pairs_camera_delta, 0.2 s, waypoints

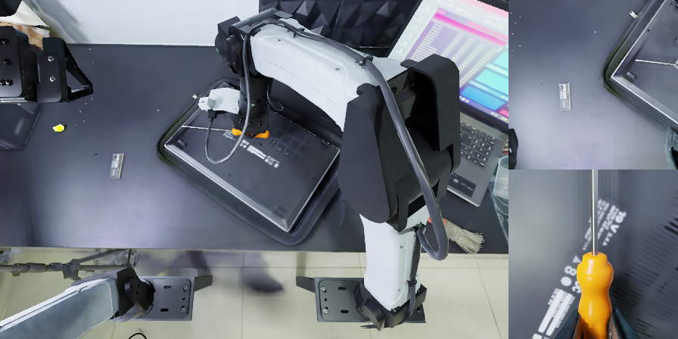R -10 -91 566, -9 40 91, 13 -90 41, 19. L -274 -109 318, 1 -8 100, 100 -2 -1, 98. Camera 557, 0 -38 -93

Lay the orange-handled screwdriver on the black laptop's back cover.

R: position x=-12 y=+5 z=-5 rotation rx=+1.8 ry=-3.4 rz=-2.9 grip=-11 | L: position x=+0 y=+0 z=+0
